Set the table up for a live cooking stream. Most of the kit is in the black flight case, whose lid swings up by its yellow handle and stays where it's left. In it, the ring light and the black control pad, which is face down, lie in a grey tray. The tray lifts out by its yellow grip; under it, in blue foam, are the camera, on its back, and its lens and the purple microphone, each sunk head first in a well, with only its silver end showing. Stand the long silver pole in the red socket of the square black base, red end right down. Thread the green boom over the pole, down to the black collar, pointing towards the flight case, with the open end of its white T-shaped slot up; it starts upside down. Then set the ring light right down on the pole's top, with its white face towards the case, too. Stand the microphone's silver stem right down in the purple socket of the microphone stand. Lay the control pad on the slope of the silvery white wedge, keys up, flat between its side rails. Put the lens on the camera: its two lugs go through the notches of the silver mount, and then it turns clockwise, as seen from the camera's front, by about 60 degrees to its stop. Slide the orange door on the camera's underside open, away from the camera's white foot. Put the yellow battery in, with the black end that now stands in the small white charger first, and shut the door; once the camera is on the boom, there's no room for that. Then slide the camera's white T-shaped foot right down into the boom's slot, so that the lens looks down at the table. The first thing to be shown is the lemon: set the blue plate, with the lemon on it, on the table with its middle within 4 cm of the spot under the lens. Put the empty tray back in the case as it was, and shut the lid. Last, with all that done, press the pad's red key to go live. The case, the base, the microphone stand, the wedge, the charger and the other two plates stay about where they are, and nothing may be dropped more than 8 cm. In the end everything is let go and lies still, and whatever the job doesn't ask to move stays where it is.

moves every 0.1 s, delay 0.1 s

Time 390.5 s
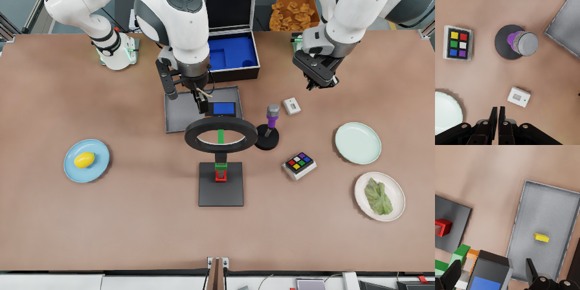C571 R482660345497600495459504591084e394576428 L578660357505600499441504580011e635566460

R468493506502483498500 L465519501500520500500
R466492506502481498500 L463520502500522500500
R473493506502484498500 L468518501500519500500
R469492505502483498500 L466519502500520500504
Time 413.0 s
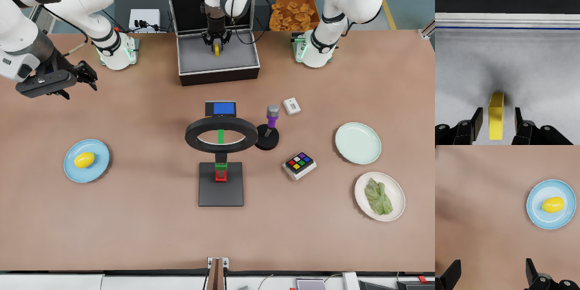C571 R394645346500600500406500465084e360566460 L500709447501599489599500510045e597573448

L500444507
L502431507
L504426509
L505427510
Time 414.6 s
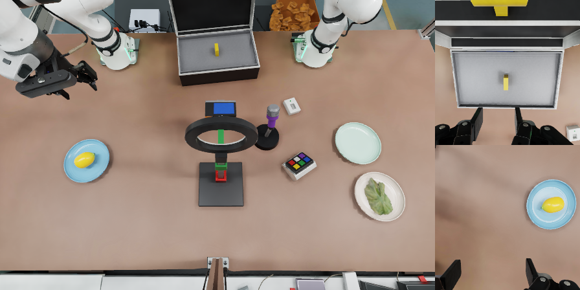C571 R394645346500600500406500465084e360566460 L497639462500599487600501508045e617567461

L497461548499498498514
L495478544498497498514
L492495536498497497532
L491504529498497497519
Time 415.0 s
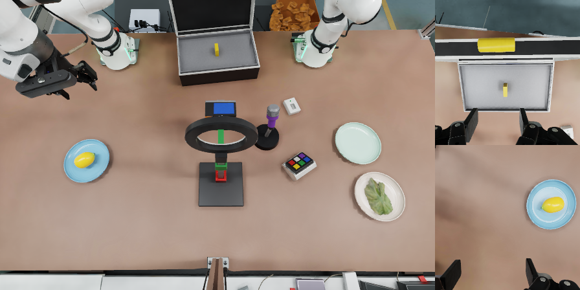C571 R394645346500600500406500465084e360566460 L498629477499599486600502507059e615567462

L490509530498497497529
L491509530497497497517
L493506523497497498512
L494504521497497498500
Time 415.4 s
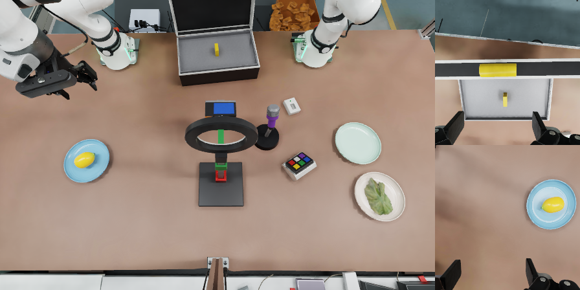C571 R394645346500600500406500465084e360566460 L496632485501599486600500507088e611568461

L495502517497496498500
L496502514497496499500
L496502513497497499500
L496501510497497499500
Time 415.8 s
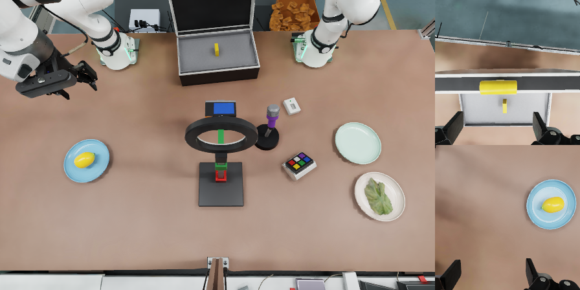C571 R394645346500600500406500465084e360566460 L495634491501599486600500508088e607569461

L496501508497497499500
L495500507497497499500
L496500507497497499500
L496500508497497499500
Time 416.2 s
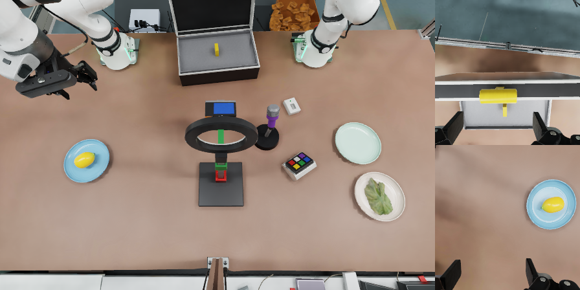C571 R394645346500600500406500465084e360566460 L495635495501599485600500507088e605569461

L497500506497497499500
L497499503497497499500
L497498500497496499500
L497498498497496499500
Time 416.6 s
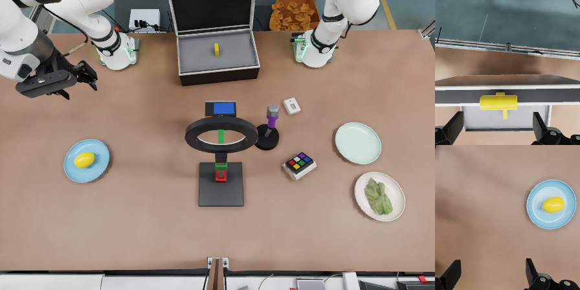C571 R394645346500600500406500465084e360566460 L495636497501599485600500507088e604570461

L498497498497497499500
L498498498497497499500
L498498499497497499500
L498499500
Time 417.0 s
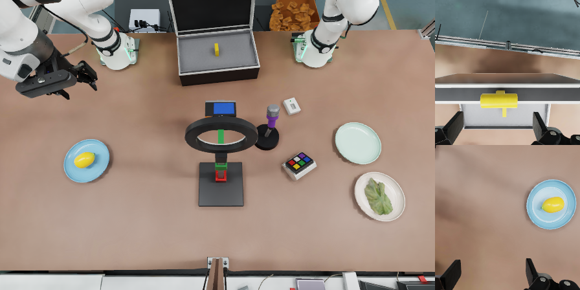C571 R394645346500600500406500465084e360566460 L495635497502598483600499509088e603570461

hold
hold
L500500498
L501499498
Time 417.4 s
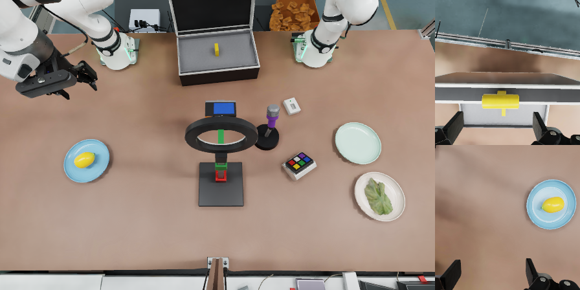C571 R394645346500600500406500465084e360566460 L494636497503598482599499511088e601571461

L502499499
L502499499
hold
L502499499
L502499499
L502511498
L502521497
L502528497
L500526497
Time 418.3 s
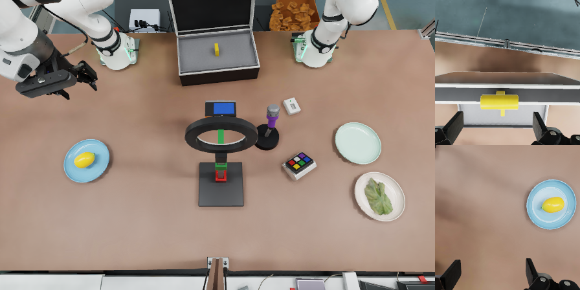C571 R394645346500600500406500465084e360566460 L494639496504598482599498511088e601571461

L500524497
L499521496
L499518496
L500516496
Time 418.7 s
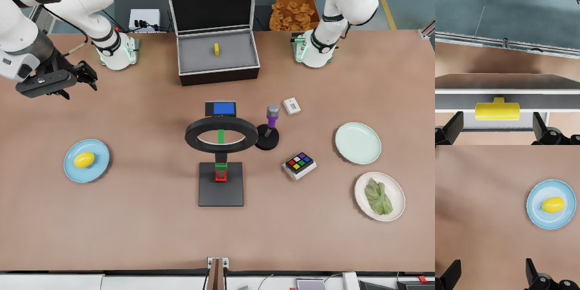C571 R394645346500600500406500465084e360566460 L494645496505598482599497510088e601571460

L500514496
L500513496
L500512496
L500512496
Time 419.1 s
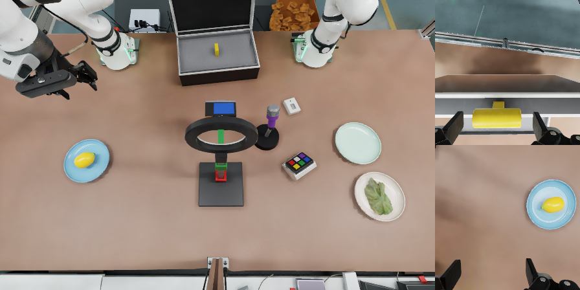C571 R394645346500600500406500465084e360566460 L494648496505598482599497510088e601571460

L500509496
L500507496
L500504496
L500503496500500503500
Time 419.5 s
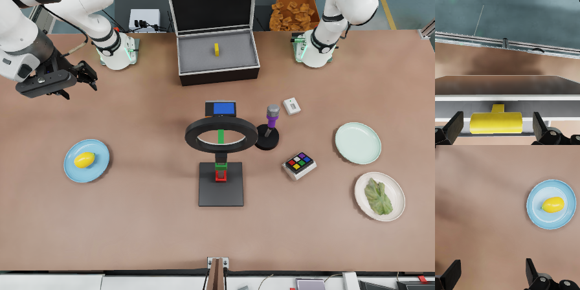C571 R394645346500600500406500465084e360566460 L495650495505598482599497510088e601571460

L500503496500500503500
L500503497500500503500
L501502496
L501501497
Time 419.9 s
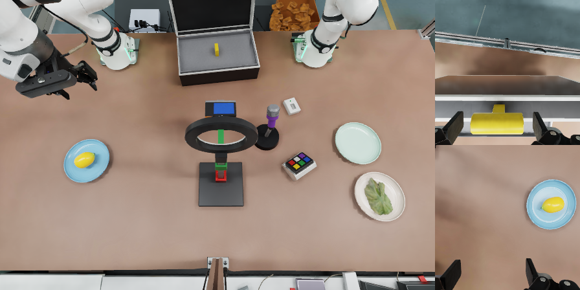C571 R394645346500600500406500465084e360566460 L494650495503598481599499510088e602570460

hold
hold
L500500503
L500501504
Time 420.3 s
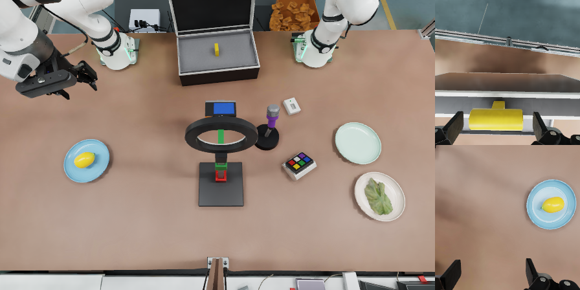C571 R394645346500600500406500465084e360566460 L495650494502598481599500511088e604570461

L500501503
L499501502
L499501502
L499501502
L499501502
L499501502
L499501502501500499460
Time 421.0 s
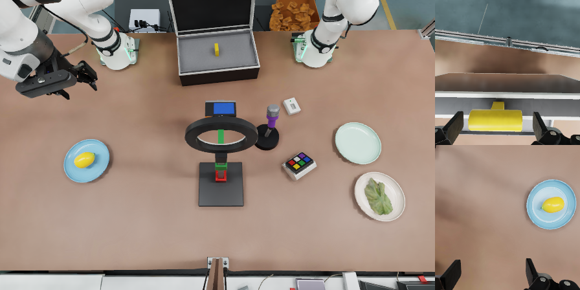C571 R394645346500600500406500465084e360566460 L495650494502598481599500510088e604570461

L499501502501500499460
L499501502501500499460
L499500502501500499460
L501501501501500499460
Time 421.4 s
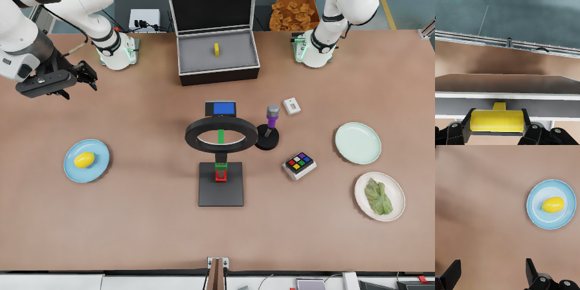C571 R394645346500600500406500465084e360566460 L494650494502598481599500510061e603570461

L501501501501500499460
L501501501501500499460
hold
hold
hold
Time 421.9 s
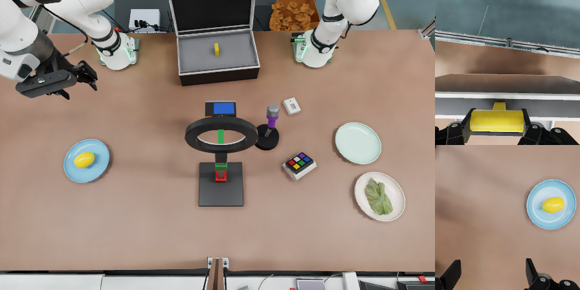C571 R394645346500600500406500465084e360566460 L494650494502598482599500510061e603570461

hold
hold
hold
hold
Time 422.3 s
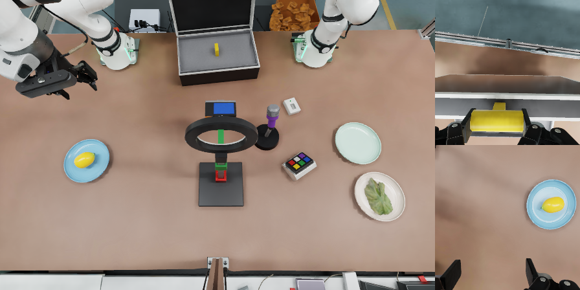C571 R394645346500600500406500465084e360566460 L494650494502598482599500510061e603570460

hold
L502497486501500500490
L504494472503500500490
L504492464504500500490
L506490450503500501490
L507490439501500503490
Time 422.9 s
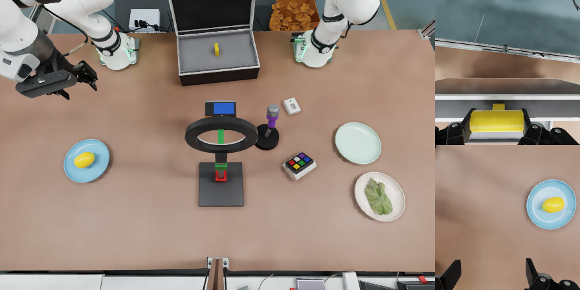C571 R394645346500600500406500465084e360566460 L495650493505599490599496510061e604570460

L506491438499500504490
L507493434499499505490
L507496432499498505490
L507498436498498505490
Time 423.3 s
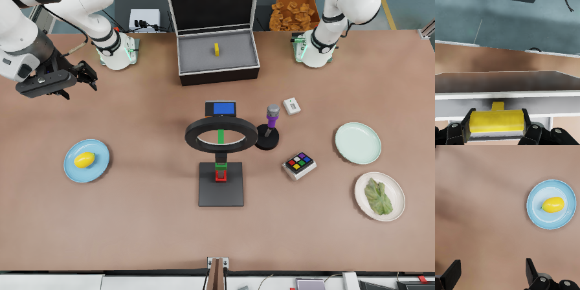C571 R394645346500600500406500465084e360566460 L496648482506600497600495508062e609568459

L507502433498497505490
L507505433499497505490
L506506438499497505490
L507510437499496505490
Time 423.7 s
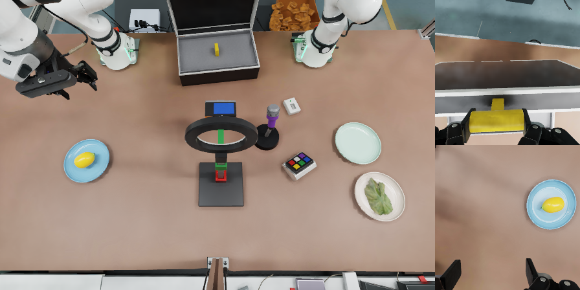C571 R394645346500600500406500465084e360566460 L497649467505600502600495507062e613567458

L506513437499496505490
L506513443499496505490
L506517443499496505490
L506520443500496505490
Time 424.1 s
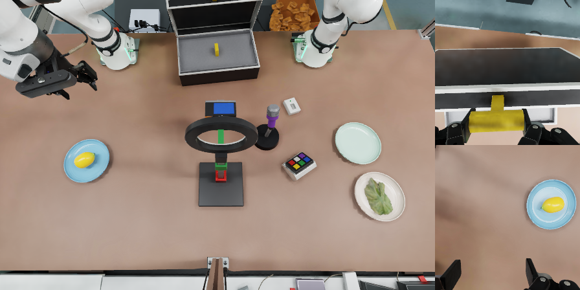C571 R394645346500600500406500465084e360566460 L499651455504600507600495507062e615567457

L505519449499496504490
L505523450500496504490
L505526450500496504490
L505525455500496503490
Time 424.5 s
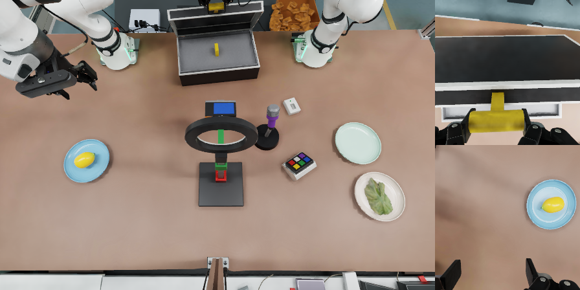C571 R394645346500600500406500465084e360566460 L500657444502599512600497507062e615567455

L505529455500496502490
L505532455501496502490
L504530460501496502490
L504534461501496502490
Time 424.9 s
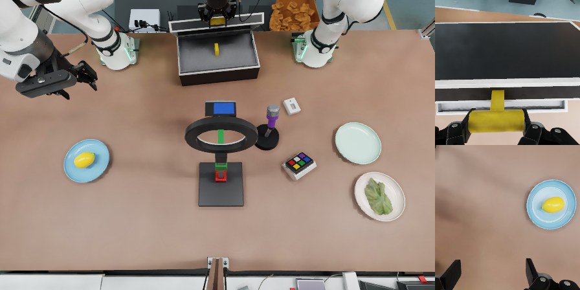C571 R394645346500600500406500465084e360566460 L501664433501599516600498507061e613567452

L504536463501496502490
L504533467501497502490
L503536469502497502490
L503539471502497502490
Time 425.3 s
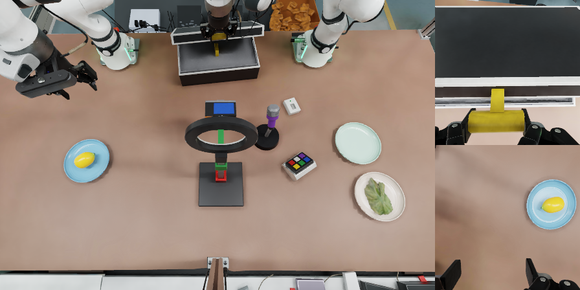C571 R394645346500600500406500465084e360566460 L502675423500598522600498508061e609569446

L503536474501497502490
L503539476502497502490
L503541478502498502490
L502538481502498502490
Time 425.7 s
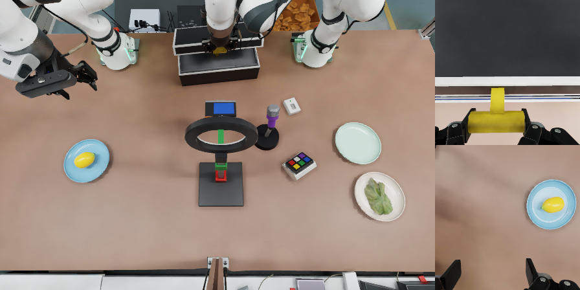C571 R394645346500600500406500465084e360566460 L503685417500596526600498508061e604570442

L502541483502498501490
L502542485502498501490
L502539488502498501490
L502535491
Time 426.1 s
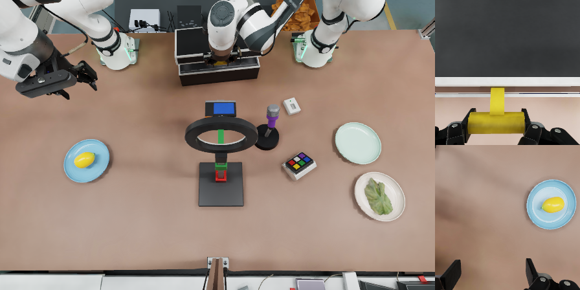C571 R394645346500600500406500465084e360566460 L503697413499595531600498509061e599574436

L501530493501498501490
L501523495
L501516497
L501513497500499501490
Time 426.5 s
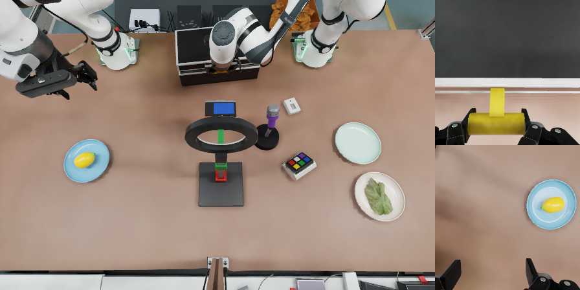C571 R394645346500600500406500465084e360566460 L503707411498594534600498509061e595577431

L501510498
L501509498
L501509498
L501509498499499501490
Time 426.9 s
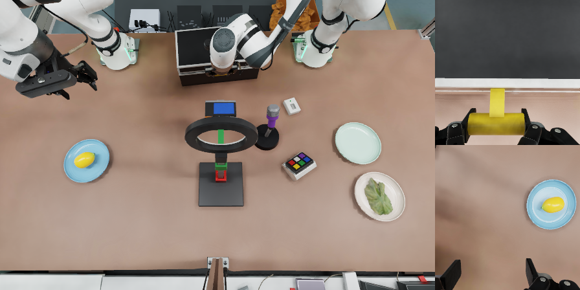C571 R394645346500600500406500465084e360566460 L503710411498593536600499509061e593579429

L501509498
L501508499
L501505499
L501502499e503499497
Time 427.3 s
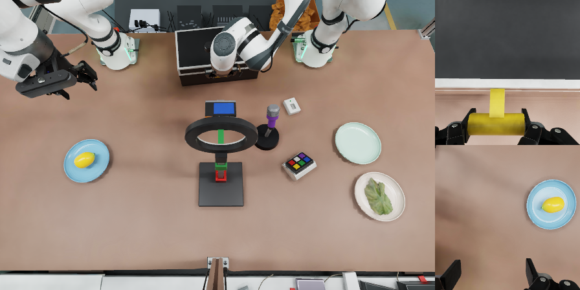C571 R394645346500600500406500465084e360566460 L503712411498593537600499509061e593579428

L501502499e503499497
L501502499
L501502498
L501502498
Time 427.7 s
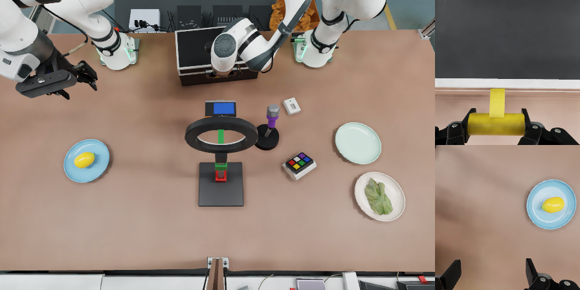C571 R394645346500600500406500465084e360566460 L503712411497592538600499510061e593579427

L501502498
L501502498
L501502498
L501502498
L501502498
L501502498
L501502498
L501502498497500499527
L501502498497500499527
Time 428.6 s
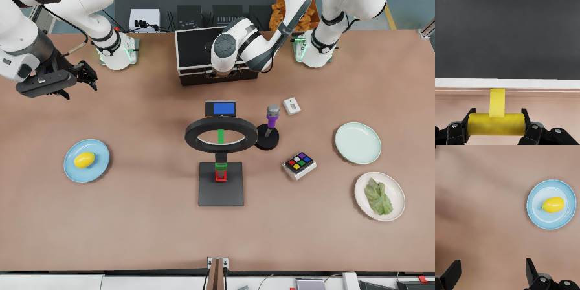C571 R394645346500600500406500465084e360566460 L503712411497592538600499510061e593579427

L501502498497500499527
L502502498497500499522
L503499496498500499509
L503497495
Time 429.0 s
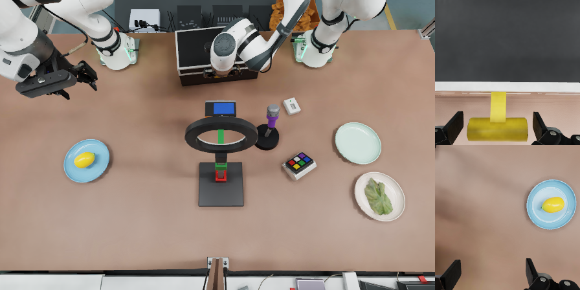C571 R394645346500600500406500465084e360566460 L503714411497593537600499510088e593580427

L503496495
L502496496
L502496497
L501496499
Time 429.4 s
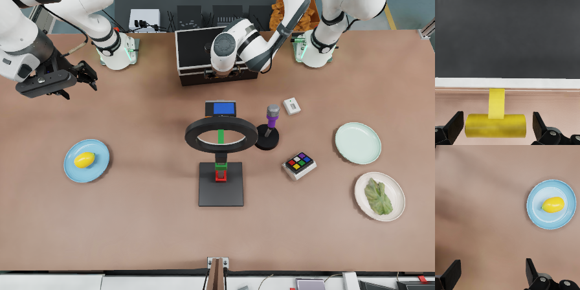C571 R394645346500600500406500465084e360566460 L503714410497593536600499510088e593580427

L501496500
L501496501
L501497501
L502499502
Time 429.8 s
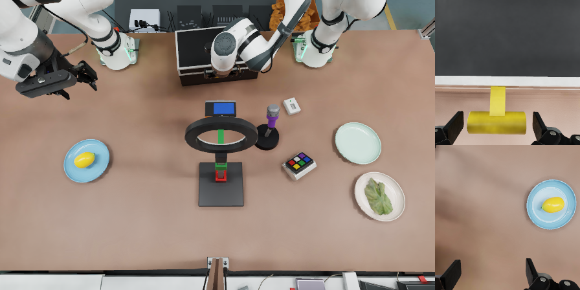C571 R394645346500600500406500465084e360566460 L503713410497593535600500510088e593579427

L502500502
L502500502
L502500502
hold
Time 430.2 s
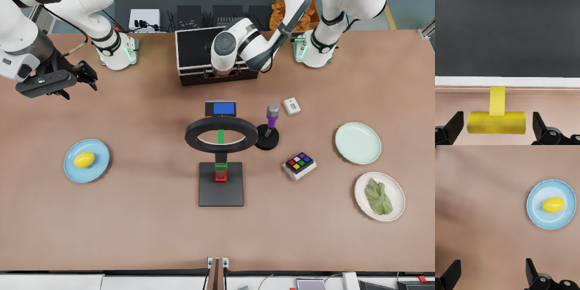C571 R394645346500600500406500465084e360566460 L503713410497593536600499510088e593579427

hold
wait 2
R490511498500503498493 L500492497
R480522495500507496493 L500485494
R471531493500510494494 L500478491
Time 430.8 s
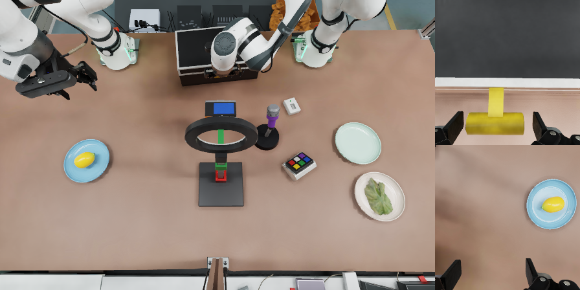C571 R393646345501600500406501466080e360566460 L504712410498593536600499510088e594579427

R475526494500508495500 L500481491
R475527494499508494494 L499479490
R476528493499509494494 L499479490
R473532492499511493494 L498477489
